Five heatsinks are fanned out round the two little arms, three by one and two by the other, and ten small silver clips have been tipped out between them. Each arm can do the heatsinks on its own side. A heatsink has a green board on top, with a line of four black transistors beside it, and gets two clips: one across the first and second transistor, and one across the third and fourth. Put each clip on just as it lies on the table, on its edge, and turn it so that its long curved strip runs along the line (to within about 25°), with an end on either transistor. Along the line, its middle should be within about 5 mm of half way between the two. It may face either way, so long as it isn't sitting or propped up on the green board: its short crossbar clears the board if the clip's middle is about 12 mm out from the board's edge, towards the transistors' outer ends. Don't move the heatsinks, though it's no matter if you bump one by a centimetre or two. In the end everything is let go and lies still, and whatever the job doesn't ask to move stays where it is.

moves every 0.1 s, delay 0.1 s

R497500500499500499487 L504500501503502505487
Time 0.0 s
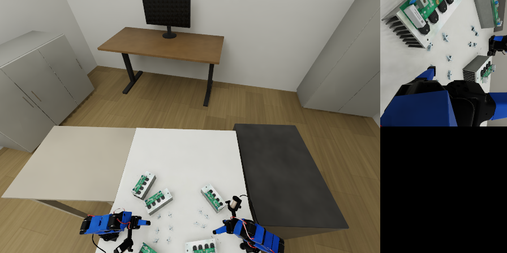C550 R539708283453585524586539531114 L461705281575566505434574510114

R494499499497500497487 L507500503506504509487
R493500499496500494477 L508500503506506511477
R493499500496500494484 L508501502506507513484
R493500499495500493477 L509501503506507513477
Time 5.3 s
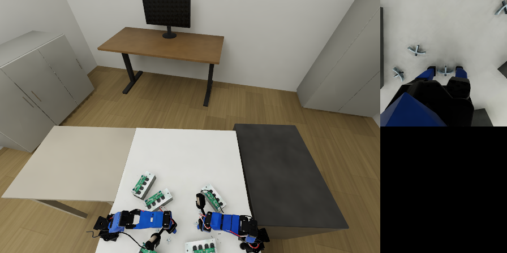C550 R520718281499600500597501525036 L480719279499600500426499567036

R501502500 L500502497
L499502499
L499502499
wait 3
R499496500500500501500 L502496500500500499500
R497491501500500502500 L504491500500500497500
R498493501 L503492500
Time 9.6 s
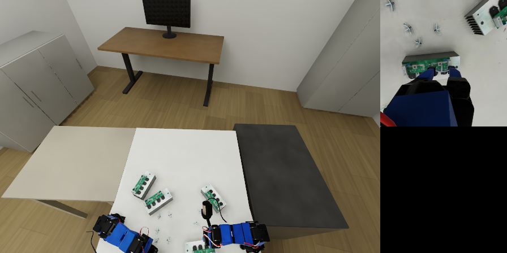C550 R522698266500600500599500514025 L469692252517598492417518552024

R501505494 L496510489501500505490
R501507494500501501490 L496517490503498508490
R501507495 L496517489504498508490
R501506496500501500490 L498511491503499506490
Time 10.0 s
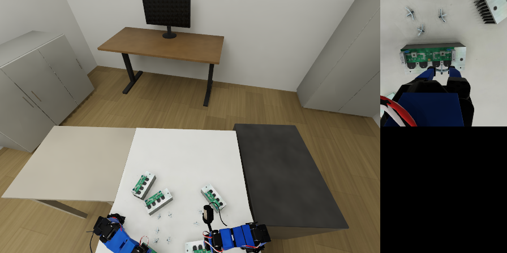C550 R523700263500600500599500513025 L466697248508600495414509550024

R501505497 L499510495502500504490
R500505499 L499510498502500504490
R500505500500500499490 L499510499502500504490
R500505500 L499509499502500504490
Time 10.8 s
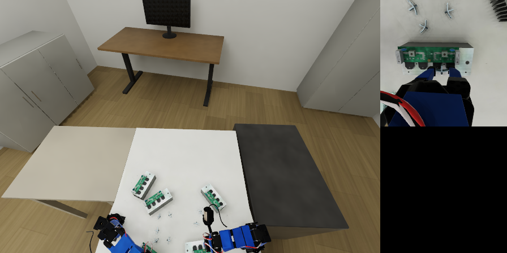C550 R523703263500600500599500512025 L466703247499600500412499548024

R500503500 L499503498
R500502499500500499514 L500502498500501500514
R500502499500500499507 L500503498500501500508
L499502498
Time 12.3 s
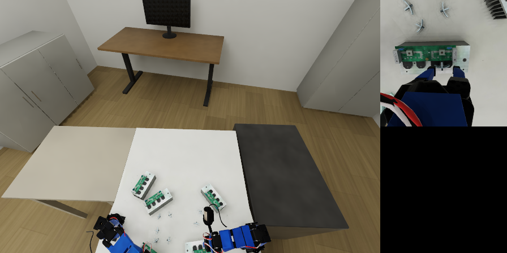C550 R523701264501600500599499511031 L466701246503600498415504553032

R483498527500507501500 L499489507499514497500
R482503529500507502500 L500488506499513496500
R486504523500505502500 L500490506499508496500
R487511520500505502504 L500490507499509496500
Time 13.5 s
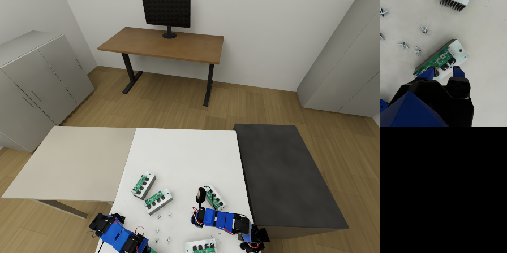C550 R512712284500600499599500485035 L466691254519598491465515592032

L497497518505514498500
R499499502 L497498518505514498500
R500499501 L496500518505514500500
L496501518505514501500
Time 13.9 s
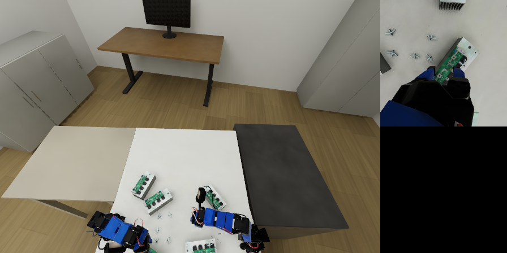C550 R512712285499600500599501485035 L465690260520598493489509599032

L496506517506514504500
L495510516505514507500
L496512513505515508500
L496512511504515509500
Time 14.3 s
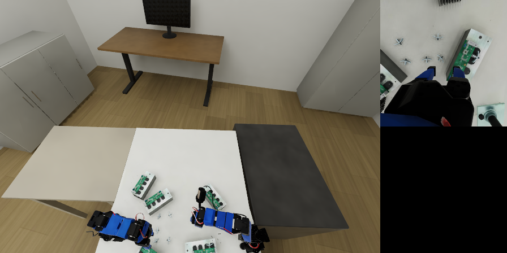C550 R512712285499600500599501485035 L464693266515599497513501599032

L498512508503515509500
L500511506502515509500
L500514504502516507500
L500516503501516505500
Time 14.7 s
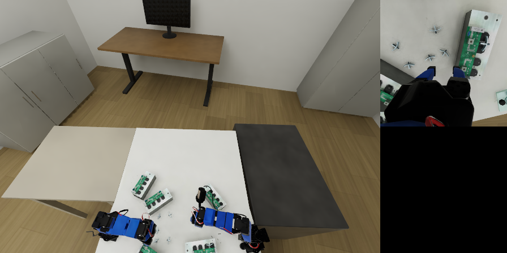C550 R512712285499600500599501485035 L463699268501600500538500592032

L501515503500515501500
L499516503500515501500
L499514503500515500500
L499513503500515501500
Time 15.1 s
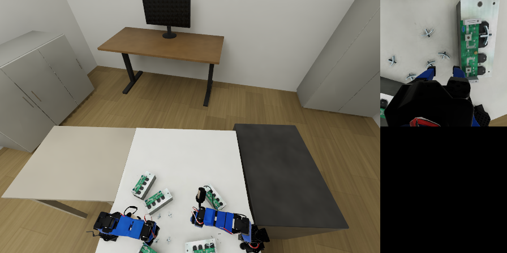C550 R512712285499600500599501485035 L463705268500600500560500580032

L500507503500508501500
L500506503500507501500
L500507503500510500500
L499507503500509500500
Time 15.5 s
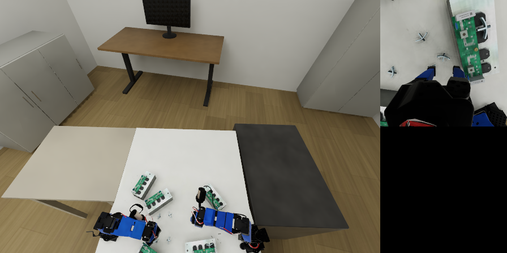C550 R512712285499600500599501485035 L463709268499600500573500569032

L500506503500508500500
L500507503500508500500
L500507503500508500500
L500505503500506501500
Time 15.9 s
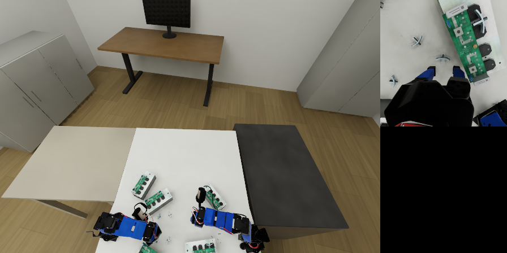C550 R512712285499600500599501485035 L463711268500600500582500558032

L500503503
L500500503
L500500503
L501500502
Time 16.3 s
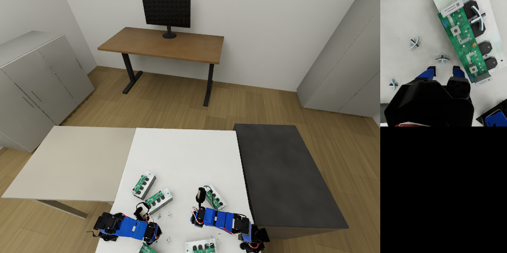C550 R512712285499600500599501485035 L463713268499600500584501554032

L501499502
L500500502
L500500502
hold
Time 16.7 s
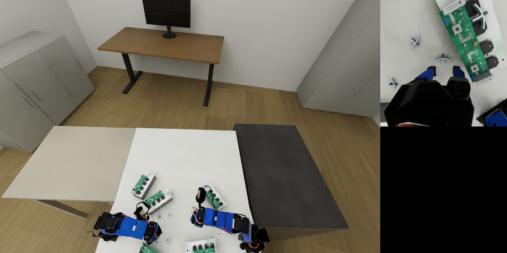C550 R512712285499600500599501485035 L463713269499600500584501554032

hold
hold
R500506496500499499500 L505502496500500498500
R501510492 L509504492
R501510492500498499500 L509505491500500499500
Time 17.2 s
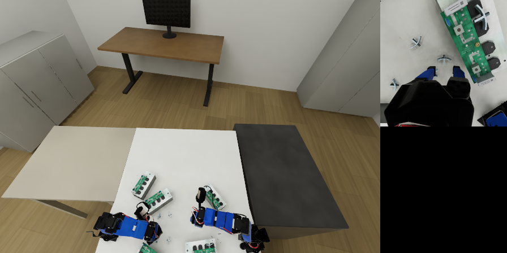C550 R512712285499600500599501484035 L464714269499600500584501555032

R502509495 L505505494
R501507498 L501506496
R501507498 L499507497500500501500
R501507498 L497508498
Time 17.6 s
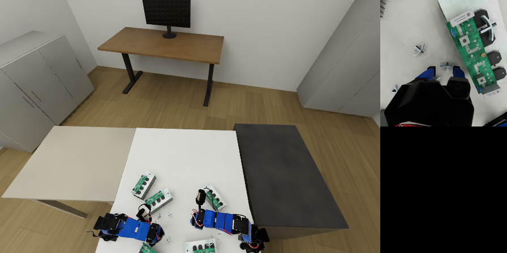C550 R512715283499600500599501485035 L466715268501600500583499555032

R501507498 L497506497
R501506498 L498506497
R501506498 L498506498
R501505498500499498496 L498504498
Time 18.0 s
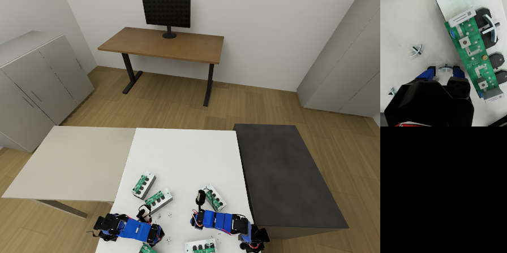C550 R512717283499600500599501485035 L466717267501600500584499555032

R501503498 L498503498
R501501498 L499501498
R501501498 L499501498
L499501498
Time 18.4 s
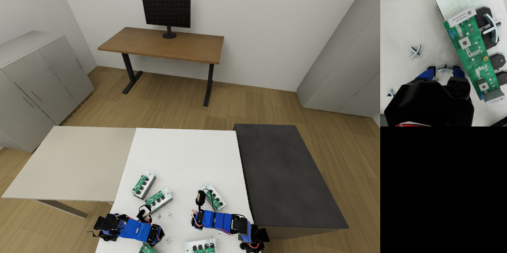C550 R512718283500600499599500485031 L466718267501600500584500555032

L499501498
R500501500500500500480 L499501498500500501480
R500501500500500500480 L499500499500500501480
R500500500500500500487 L500500500500500501487
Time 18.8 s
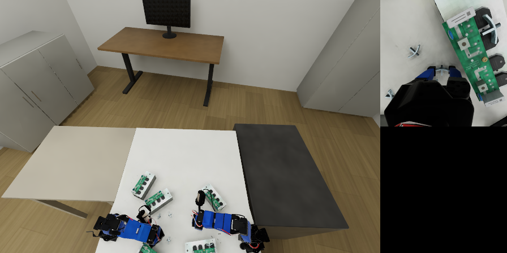C550 R512718283500600499599500485025 L465719267500600500583500555025

R500500500500500500488 L500500500500500501489
R500501500500500500488 L500500500500500501489
L499500500500500501489
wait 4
R499492500 L502490500500499499490
R498485500500500502490 L505479499499497497490
R498480493501497503490 L507479500499489495490
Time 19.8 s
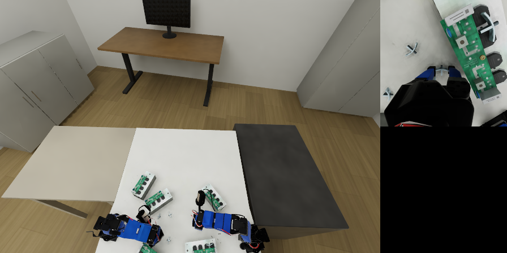C550 R512717283501600499599499485025 L464717267496600501583503556024

R497476487501494503490 L506484502499483495490
R497476480501492503490 L504488502499482497490
R497476475501491504490 L504488501499482496490
R498484483500494503490 L504491501499489496490
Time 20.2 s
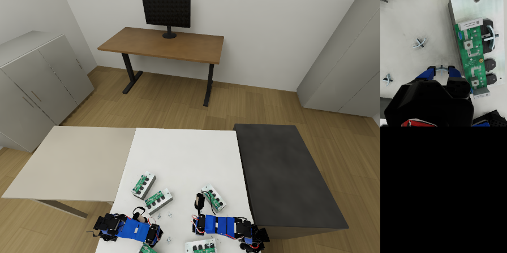C550 R512709276499600500600501495025 L465713267497600501568501573024

R499484483500495503490 L503490502499489497490
R499479475500493503490 L503488502500484497490
R497484482500495504490 L504490502499489496490
R499489488500496502490 L504489502499489497490
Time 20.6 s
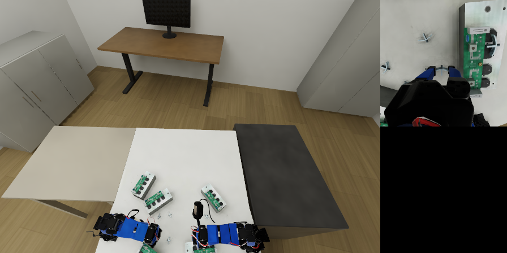C550 R511703267497600500600503505025 L465710267498600501555501584024

R500488484500493501490 L504487502499483497490
R499492489500495501490 L504485502499481496490
R499497498 L503485502499481497490
L503485500499482496490
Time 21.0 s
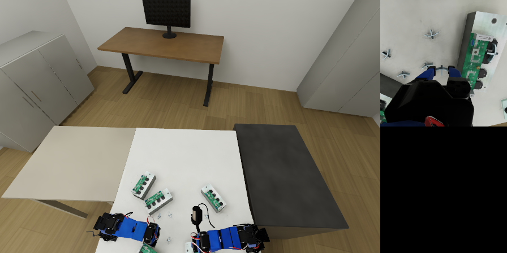C550 R510700262494600499599506513025 L465707266497600501534500594024

L502485499499483496490
L500485498499483497490
L500485497499482497490
L499487494499482496490
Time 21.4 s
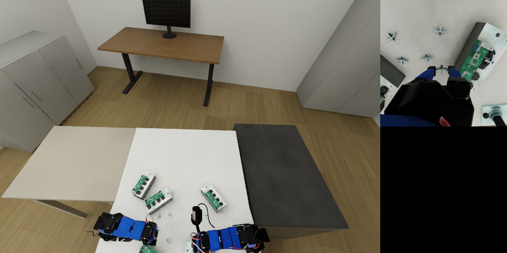C550 R510699262495600499599505513025 L465702266497600501507499600024

L498489493499483496490
L495492493499483498490
L493495493500483499490
L493496492500483499490
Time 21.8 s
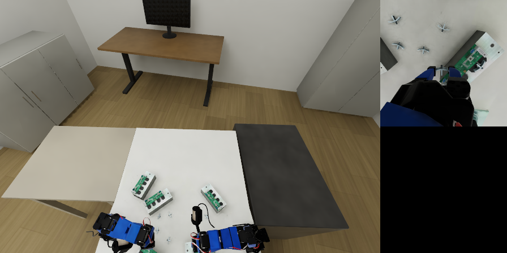C550 R510699262495600499599505512025 L463699263499600500480500598024

L493497492500483499490
L494497492500483498490
L494498492500483499490
L494498492500483499490
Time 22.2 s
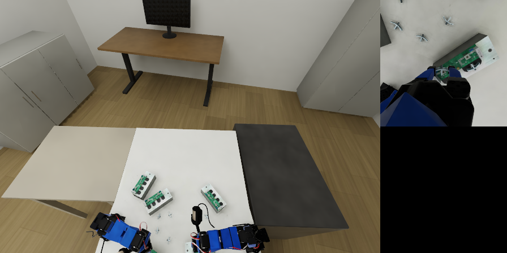C550 R510699262495600499599505512025 L461699260499600501454499589024

L494498492500483498490
L496497493499483497490
L498497492499483497490
L498498493499483497490
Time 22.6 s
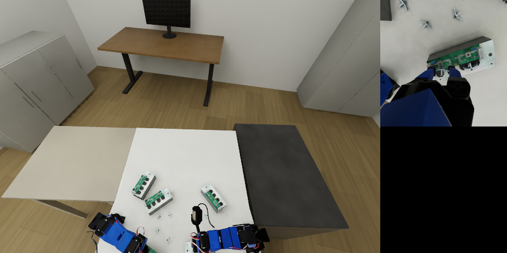C550 R510699262495600499599505512025 L458699257498600501432498573024

L498499494499483497490
L497500494499485497490
L498500493498487497490
L499499495498490497490
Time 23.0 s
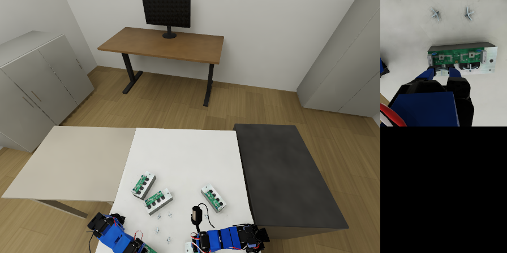C550 R510699262495600499599505512025 L456700255497600501416497554024

L501498497498496497490
L502498498498499497490
L502498499498500497490
L502498499498500497490
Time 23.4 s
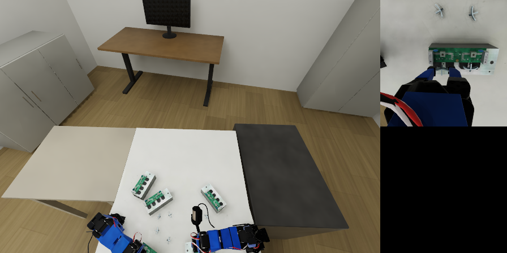C550 R510699262495600499599505512025 L456700254498600501413497549024

L502498499498500497490
L502497499498500497490
L501498499
hold
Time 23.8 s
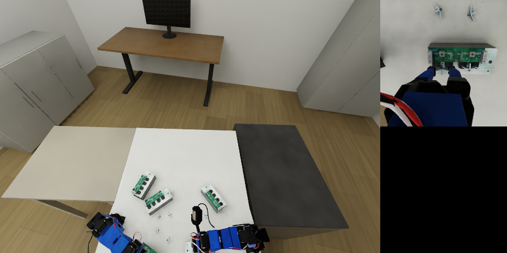C550 R510699262495600499599505512025 L456700254499600500413499549024

hold
R500504498500500499490 L500504498
R500508497500501497490 L499507497
R500508497500500497490 L497508498
R499506496500499498490 L498506499
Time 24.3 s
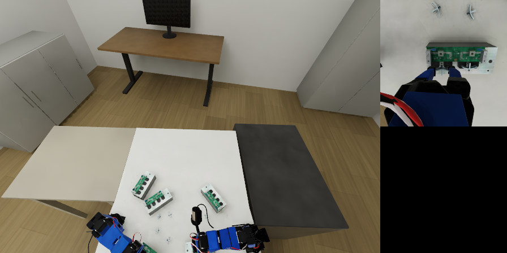C550 R511701262499600500599501511025 L456702253500600500413500549024

R499505497 L499507500501499501490
R500506499500500500490 L499507500501499502490
R501506500500500499490 L499508500
R501504500 L498506500
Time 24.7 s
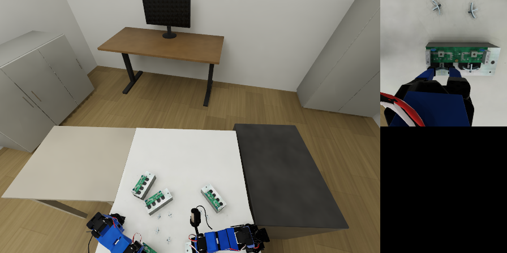C550 R510703261500600500599500511025 L456703252501600499412501548024

L498503501
hold
R500501499500500500514 L500502500501500502514
R500501499500500500507 L500502500501500502508
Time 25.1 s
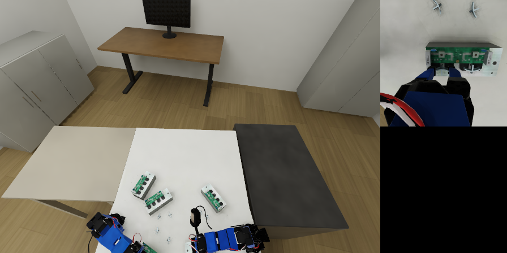C550 R510704261500600500599500511025 L455704253500600500412500548025

hold
hold
hold
hold
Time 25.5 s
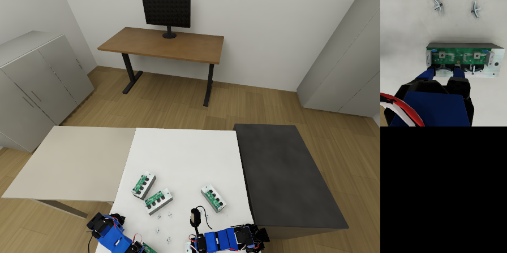C550 R510704261500600500599500511031 L455705253499600501412498548032

hold
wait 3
R503492505500502501500 L500491500499500499500
R505484510500505502500 L500484500499500498500
R505489513500512502500 L502477501497504495500
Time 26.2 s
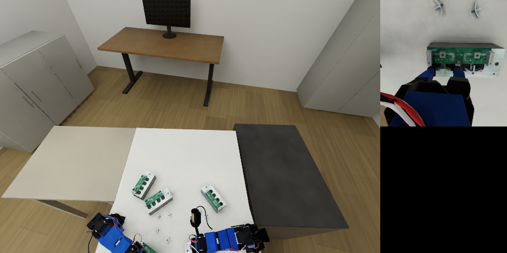C550 R511703262500600500599500511031 L455704253498600501412497548032

R504498516500519501500 L504473503496508492500
R505504518500520500500 L508481517497509493500
R505504519500519501500 L512492530500509495500
R504502512500511501500 L508497523501504498500
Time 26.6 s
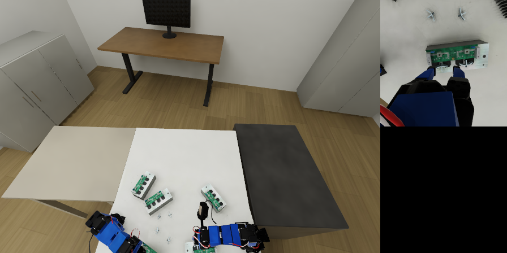C550 R514703268500600500599500485031 L458696256506600497420507559032

R505503512500511501500 L509498522501504499500
R506504516500516501500 L514499529502508499500
R505503513500512501500 L510500524502504500500
R505503513500512502504 L509504524502504503504
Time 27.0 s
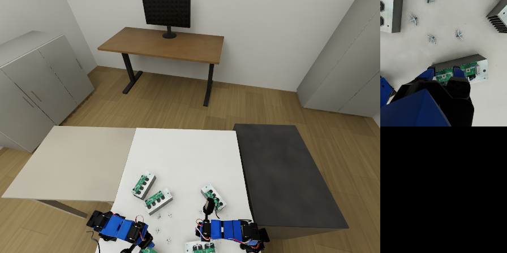C550 R516705273501600499594499467031 L463695266508600498426508567032

R506505517500516501500 L512507530502508504500
R505503513500512500500 L509505523501504503500
R504503512500512501500 L509509521501504503500
R505504516500515502500 L512514526501508504500
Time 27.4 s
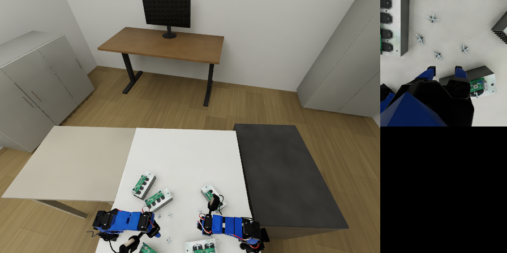C550 R519708278501600499587499450035 L467698275504600500433503574035

R506503513500512501500 L509512522500505504500
R504502511500511502500 L508511518500504500500
R503502511500511502500 L508513517500505499500
R503502509500510501500 L506512516500504500500
